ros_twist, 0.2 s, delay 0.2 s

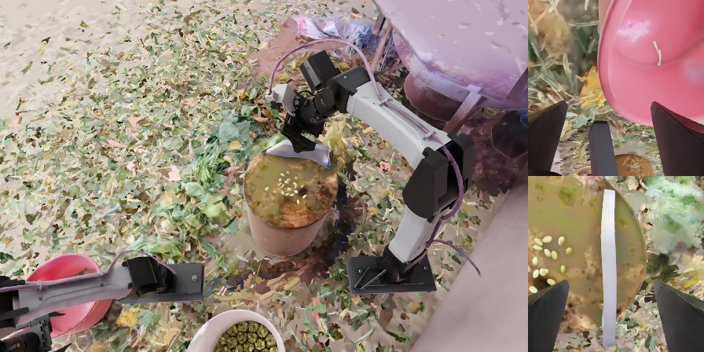R 335 -73 464, 17 49 -86, 96 -29 2, 82. L -111 629 163, 19 7 -98, 92 35 20, 82. Camera -139 38 1141, 47 -1 -88, -4 -100 0

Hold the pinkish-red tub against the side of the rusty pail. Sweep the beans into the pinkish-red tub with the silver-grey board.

right_twist: {linear: {x: 0.007, y: 0.031, z: -0.105}, angular: {x: -0.02, y: 0.01, z: 0.02}}
right_gripper: {position: 0.061}
left_twist: {linear: {x: 0.028, y: -0.003, z: -0.115}, angular: {x: -0.05, y: -0.02, z: 0.00}}
left_gripper: {position: 0.061}
